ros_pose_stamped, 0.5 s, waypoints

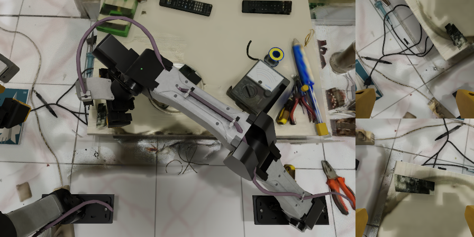R 282 207 125, -12 61 -78, 97 23 3, 93. L 259 393 227, 31 -22 -92, -56 -83 1, 77. Camera 83 16 743, 25 0 -97, 1 -100 0
right_pose: {position: {x: 0.2823, y: 0.2074, z: 0.1250}, orientation: {x: -0.581, y: -0.744, z: -0.215, w: 0.248}}
right_gripper: {position: 0.0931}
left_pose: {position: {x: 0.2587, y: 0.3928, z: 0.2269}, orientation: {x: 0.937, y: -0.289, z: 0.187, w: 0.061}}
left_gripper: {position: 0.0768}

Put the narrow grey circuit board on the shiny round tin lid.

right_pose: {position: {x: 0.2749, y: 0.2120, z: 0.1105}, orientation: {x: -0.579, y: -0.747, z: -0.202, w: 0.257}}
right_gripper: {position: 0.0938}
left_pose: {position: {x: 0.2583, y: 0.3928, z: 0.2277}, orientation: {x: 0.937, y: -0.289, z: 0.187, w: 0.059}}
left_gripper: {position: 0.0767}
